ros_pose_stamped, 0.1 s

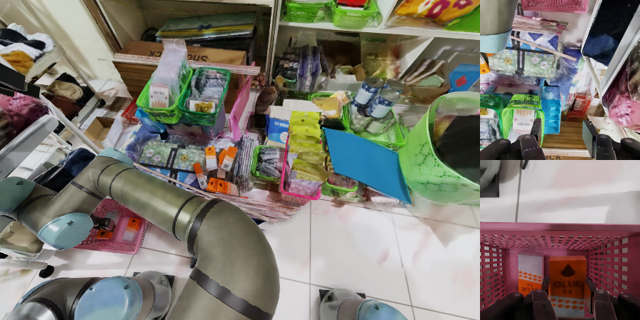R 189 482 83, 0 0 -100, 1 100 0, 41. L 360 461 508, 47 0 -88, 0 100 0, 49. Camera 81 -1 757, 51 6 -86, 8 -100 -2
right_pose: {position: {x: 0.1885, y: 0.4820, z: 0.0833}, orientation: {x: 0.003, y: 1.000, z: -0.001, w: 0.001}}
right_gripper: {position: 0.0406}
left_pose: {position: {x: 0.3603, y: 0.4610, z: 0.5082}, orientation: {x: 0.000, y: 0.970, z: 0.002, w: 0.243}}
left_gripper: {position: 0.0494}

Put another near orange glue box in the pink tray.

right_pose: {position: {x: 0.1886, y: 0.4812, z: 0.0491}, orientation: {x: 0.003, y: 1.000, z: -0.003, w: 0.000}}
right_gripper: {position: 0.0400}
left_pose: {position: {x: 0.3600, y: 0.4611, z: 0.5082}, orientation: {x: 0.000, y: 0.970, z: 0.002, w: 0.244}}
left_gripper: {position: 0.0496}
